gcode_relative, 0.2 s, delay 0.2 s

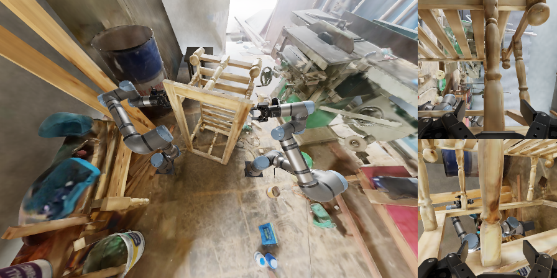R 204 -277 786, 14 92 -37, -15 -35 -93, 87. L 356 270 768, 13 -99 1, 2 1 100, 88. Camera -329 -19 1390, 49 2 -87, 3 -100 -1

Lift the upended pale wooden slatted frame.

T1 G91 G1 X0.5 Y8.3 Z-2.2 A-0.1 B0.0 C0.3 S77.6
T2 G91 G1 X-0.9 Y-9.0 Z1.2 A0.1 B-0.2 C0.1 S75.6
